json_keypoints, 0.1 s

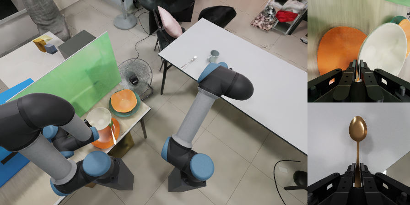R 668 -571 77, 10 -41 -90, -97 -24 0, 9. L 257 411 144, 40 -34 -85, 66 -54 53, 6. Camera -143 -17 1229, 49 1 -87, 3 -100 1
{"right": {"points": [655.8, -521.4, 185.7, 682.5, -567.5, 77.2, 654.0, -574.6, 77.2]}, "left": {"points": [208.7, 451.7, 246.1, 265.9, 404.4, 151.0, 248.6, 418.6, 137.1]}}

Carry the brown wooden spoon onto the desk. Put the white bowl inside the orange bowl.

{"right": {"points": [655.9, -521.4, 185.5, 678.0, -568.8, 77.1, 658.6, -573.6, 77.0]}, "left": {"points": [324.0, 413.8, 247.1, 374.5, 363.8, 149.9, 362.4, 375.9, 139.5]}}
